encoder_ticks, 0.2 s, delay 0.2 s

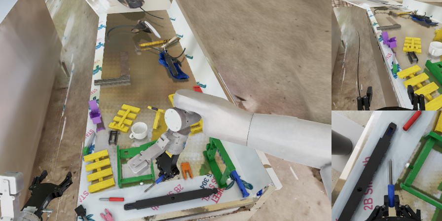R joints 103 12 -110 -69 41 18 71, 433 32 45, -15 24 -96, 86 51 0, 11. L joints 7 18 -33 -125 -9 50 -41, 458 359 91, 93 -20 -30, -21 -98 0, 70. Camera 121 71 694, 68 -10 -73, -15 -99 0
3220,2179,795,1262,2512,2250,2852,11,2132,2248,1671,629,1945,2619,1582,70

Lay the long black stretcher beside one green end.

3237,2179,793,1263,2520,2254,2859,0,2132,2248,1671,629,1945,2619,1582,70
